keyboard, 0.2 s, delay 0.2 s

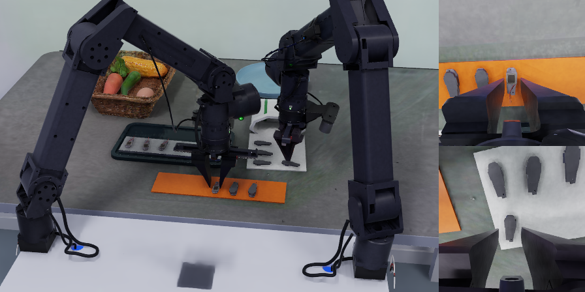R 151 727 1137, 0 100 -1, 28 1 96, 26. L -11 740 1042, 0 100 -2, -98 1 19, 17. Camera 761, 0 53 85, 100 0 0

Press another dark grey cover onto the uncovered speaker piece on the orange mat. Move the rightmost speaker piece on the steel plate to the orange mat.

R> r1 s1 z2 L> r12 w4 i1 l1 z10
